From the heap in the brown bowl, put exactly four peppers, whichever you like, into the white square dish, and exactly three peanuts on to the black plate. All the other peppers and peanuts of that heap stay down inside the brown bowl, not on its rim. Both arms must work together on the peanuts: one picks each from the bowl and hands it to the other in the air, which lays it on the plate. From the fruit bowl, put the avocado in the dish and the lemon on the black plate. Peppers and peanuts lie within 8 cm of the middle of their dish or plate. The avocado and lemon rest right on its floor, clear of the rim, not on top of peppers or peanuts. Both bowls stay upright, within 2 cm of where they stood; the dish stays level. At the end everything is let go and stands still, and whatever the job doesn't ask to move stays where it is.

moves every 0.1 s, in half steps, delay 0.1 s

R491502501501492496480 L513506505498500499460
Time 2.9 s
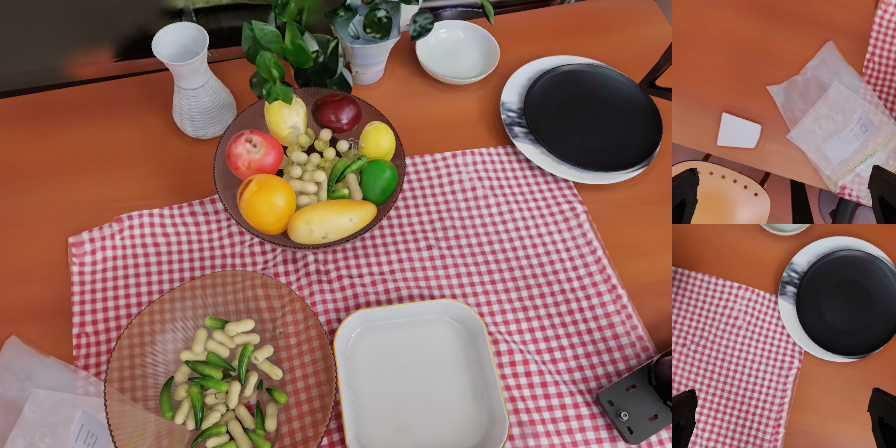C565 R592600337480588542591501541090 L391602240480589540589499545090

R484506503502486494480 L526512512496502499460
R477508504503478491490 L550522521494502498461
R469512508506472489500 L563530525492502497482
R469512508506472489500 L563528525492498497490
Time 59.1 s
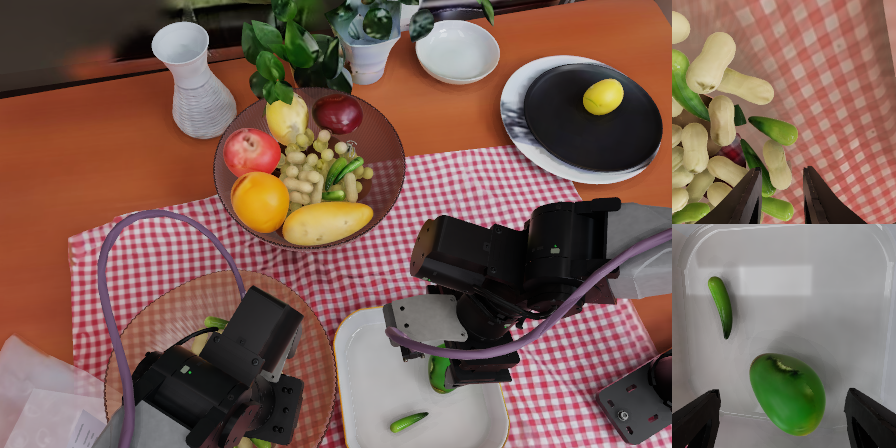C565 R536655277474594476487521597064 L484662266514599507596488476021

R488446498502504518492 L504498500
R475444497503504527495 L504498500
R470446495503506533500 L504498500
R470454495503504531500 L504498500
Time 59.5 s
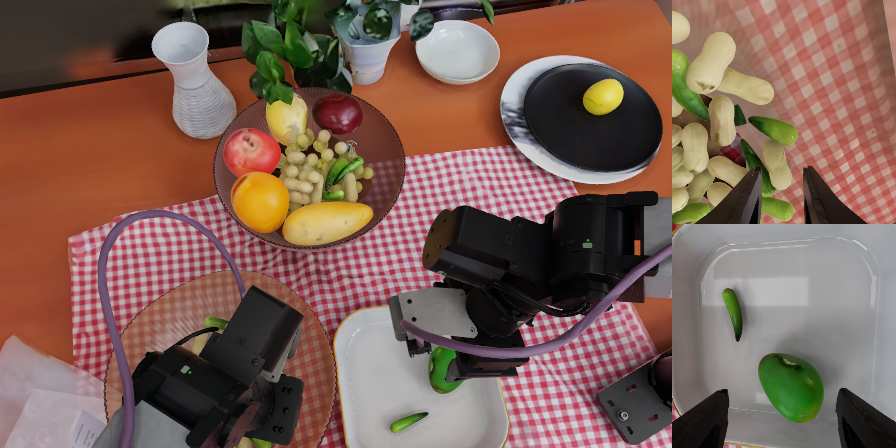C565 R535651277470593478488520597056 L484662266514599507596488476021

R474468495503504527500
R474476495501504526500
R474476495501504526500
R474474497502504529500
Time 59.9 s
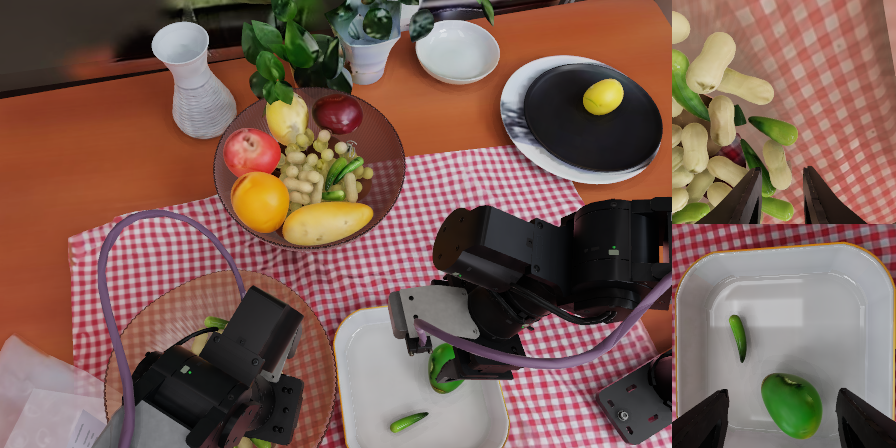C565 R532647277460589480488517598056 L484662266514599507596488476021

R470470495503504531500
R472470496502504529500
R475472497502502522500
R480474501502502518500
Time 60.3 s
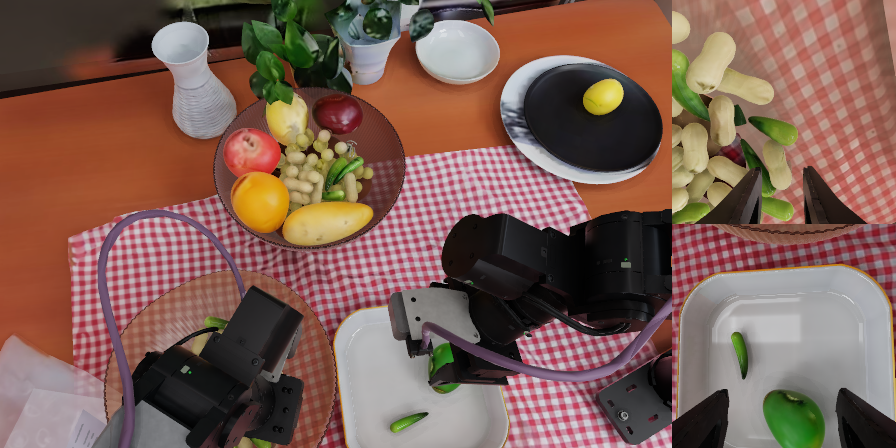C565 R529646276451585481489516598056 L484662266514599507596488476021

R487478501503500514500
R492480499501500513500
R492480499502500511500
R494480500502500511500
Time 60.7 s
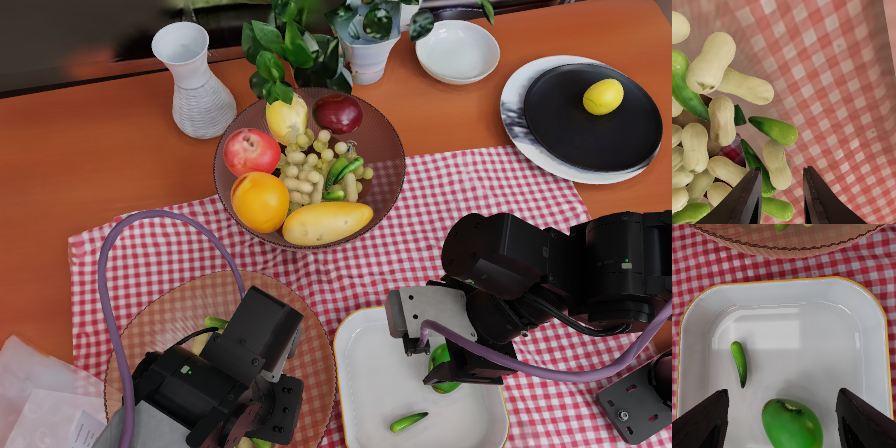C565 R528646276449584482489515598056 L484662266514599507596488476021

R494480500502500511500
R494480500502500511500
R494480500502500511500
R494480498502500511500
R494480498502500511500
R494484498503500510500
R494488500502500507500
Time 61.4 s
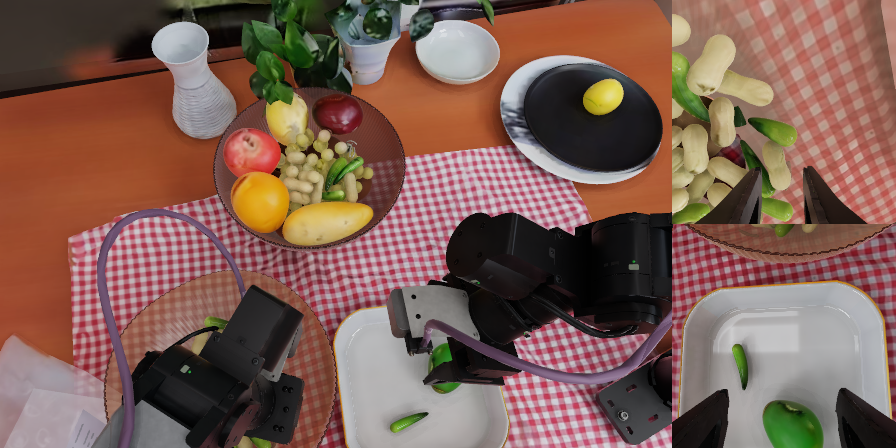C565 R528645276447583482489515598056 L484662266514599508596488476021

R496490500
R497490501
R497490501
R496490500
R497490501
R497490501
R497490501
R496490500
R496490500
R497492501
R497492501
R497492501 L501516498495500502500
R497492501 L500530496492500505500
R497492501 L496540492489500507500
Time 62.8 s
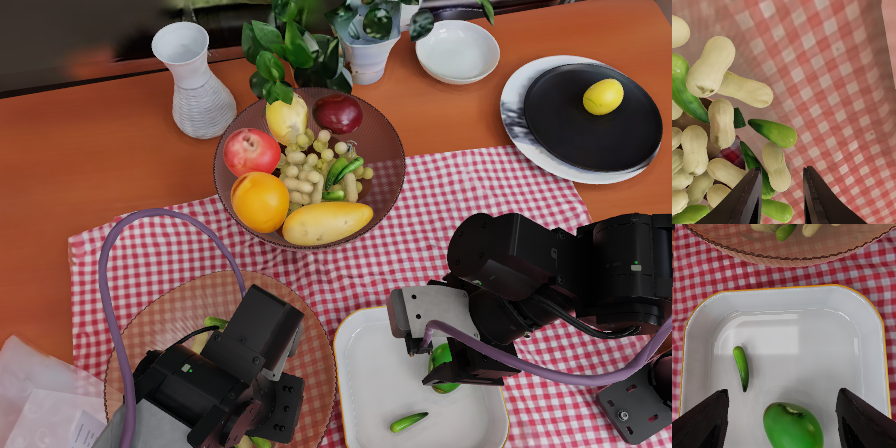C565 R528644276446583482489514598056 L484663266514599507596488476021

R497492501 L494542487489500507500
R497494501 L495530490492500505500
L495524490492500505500
L496518492494500504500
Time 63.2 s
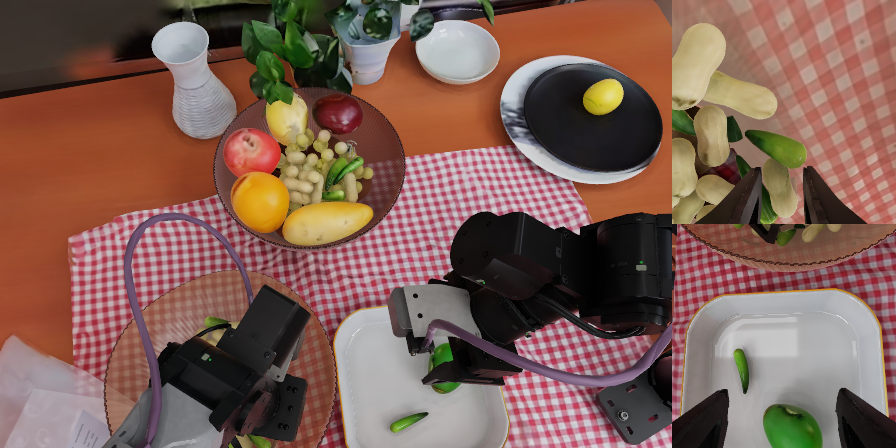C565 R527643276445582482489514598056 L484669265511599502597490477021

L496512492
L498506495
L498506495
L498504495
L498504495
L498504495497500501495
L498504495497500501495
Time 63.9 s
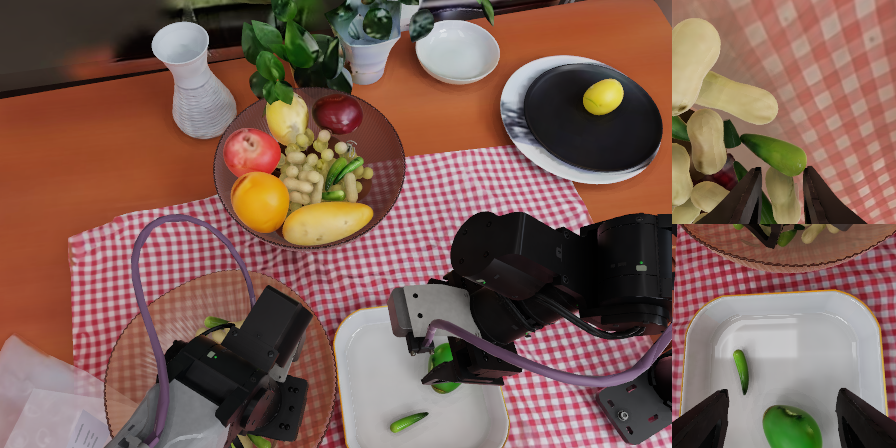C565 R527643276445582482489514598056 L484670265510599501597490477020

L498498495500500500492
L499492497500500500493
L499492497500500500494
L499492497500500500495
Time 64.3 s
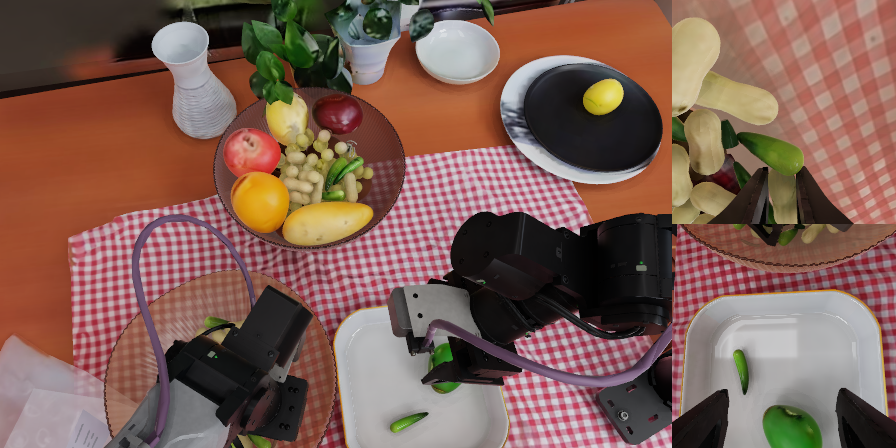C565 R527643276445582482489514598056 L484670265510600500597490477014

L499492497500500500495
L499492497500500500495
R494498500500500504500 L501464503508500495506
R488494498500502511500 L505436508516500491500
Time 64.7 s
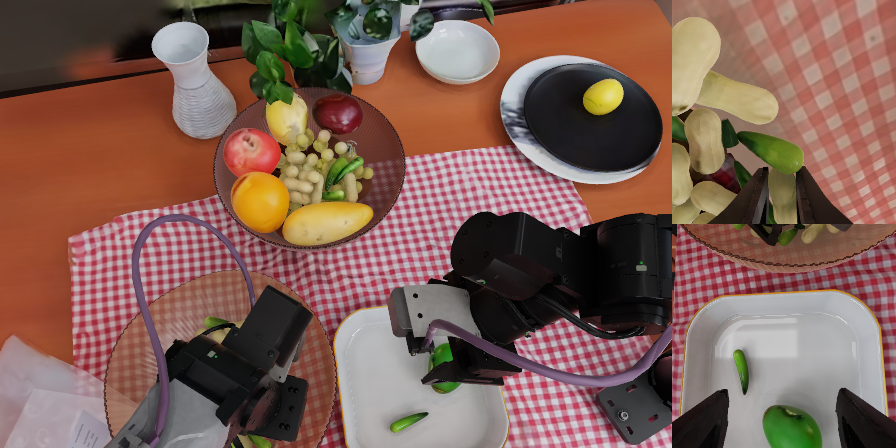C565 R527643276445581482489514598056 L484670265510600500597490477014

R478490496501504520500 L506408513521498482500
R470482495502506529500 L503388516525498477500
R463476495503506533500 L500392513524496475500
R450468496504510542500 L488410510514492467500
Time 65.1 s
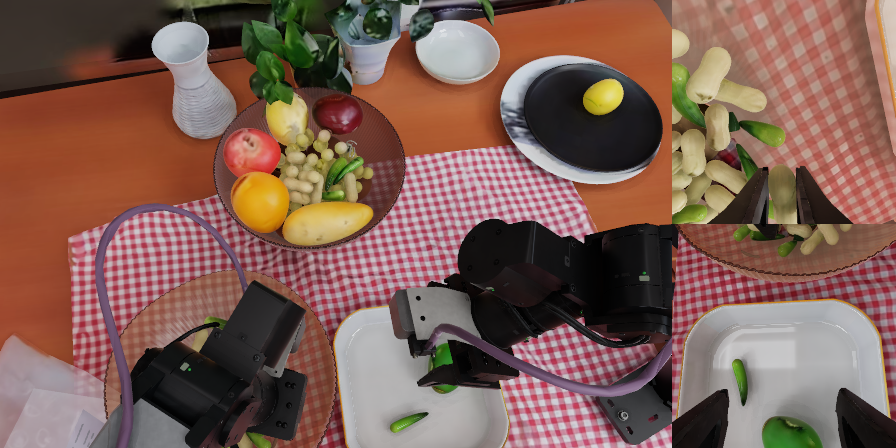C565 R526644275439577484489512599056 L486658267517598511596486476014

R441462497505512549500 L475426510505488459500
R436458495505512555500 L469440510498486452500
R430450498506514560500 L473444509496488447500
R425442500504514563500 L481446506497490444500
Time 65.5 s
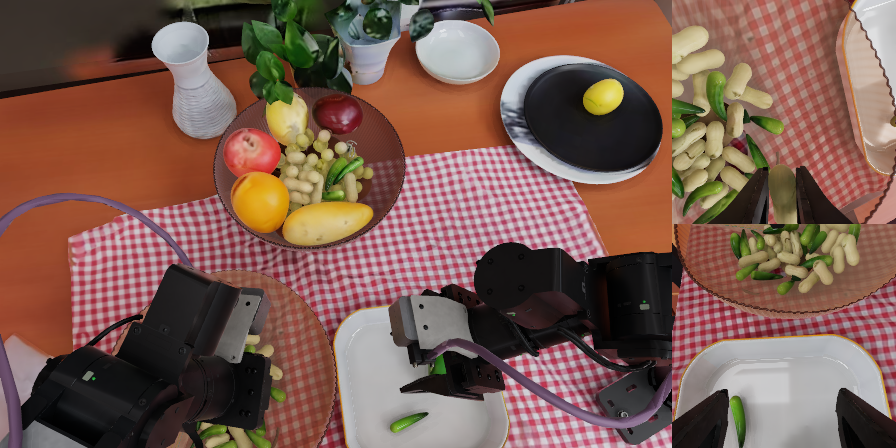C565 R520643274425565488491508599056 L481647270533593515594469484014

R421436501505516566500 L485446505496490441500
R416440503504516565500 L485444505496490441500
R414442502504516565500 L486442508497490439500
R403440503504516563500 L489442507500492442500
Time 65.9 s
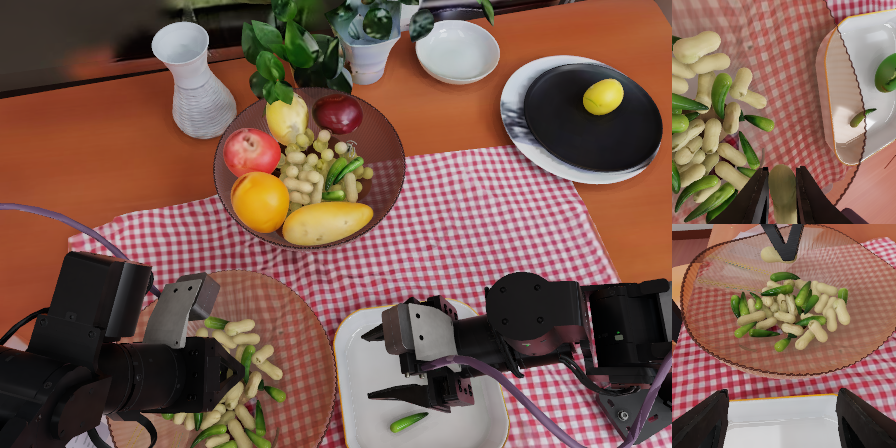C565 R512641272412547492494504600056 L476643272551585515586450493014

R399438503503514561500 L492444504501492445500
R407436504503514555500 L497446501502494454500
R414432507502510546500 L503456499504498465500
R425432506501508539500 L508464496506502477500
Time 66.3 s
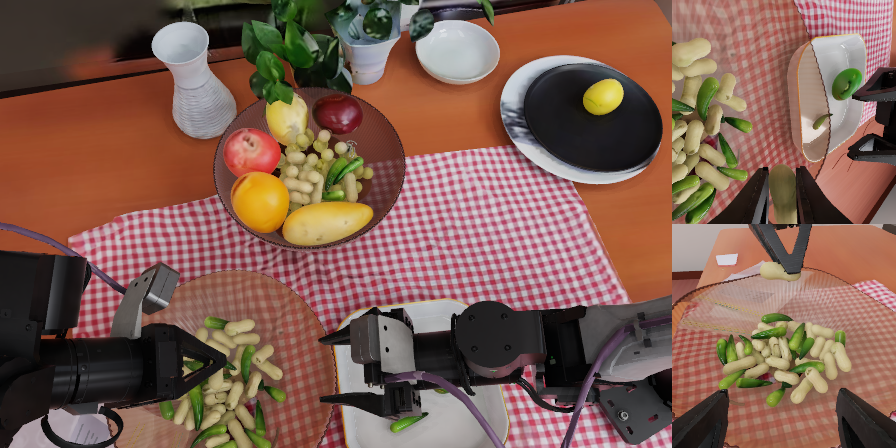C565 R500642272405530498498501600056 L472638274568572517572431502014

R437446504500506528500 L508472495507504486500
R448468502499504519500 L507478494506504489500
R458482499498502512500 L504480495507502492500
R464488499499502508500 L504480495507502492500
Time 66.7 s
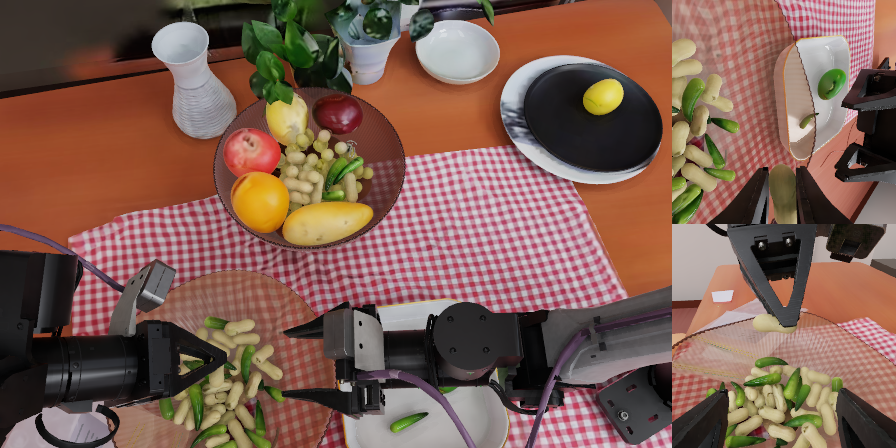C565 R490636273401516501501500600056 L472636274572567517568426503014

R468488499499502508500 L502482494507502492500
R468488499499502508500 L502482494507502492500
R468492499500502506500 L502482494507502492500
R468494499498502506500 L501482496507502494500
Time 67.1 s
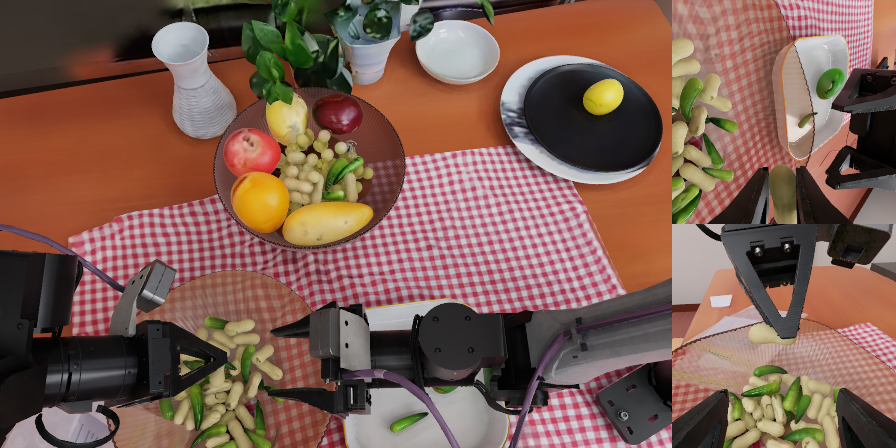C565 R487636273401515501501500600056 L473636274573567517567426503014

R475492497498502506500 L501482496507502494500
R482492498 L501482496507502494500
R486494497 L501482496507502494500
R486492497 L501482496507502494500
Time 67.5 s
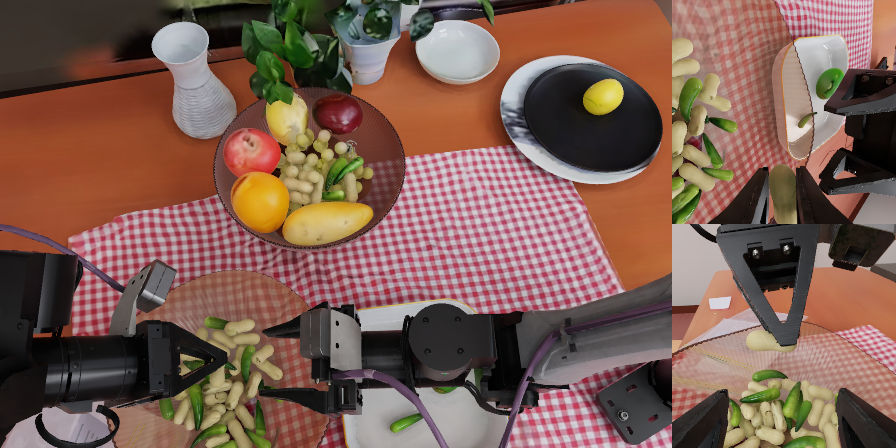C565 R485636273401515501501500600056 L473636274573567517567426503014

R486492497 L501482496507502494500
R486492497 L501484496508502495500
R485492499 L499488497506500496500
R485494499 L499496497
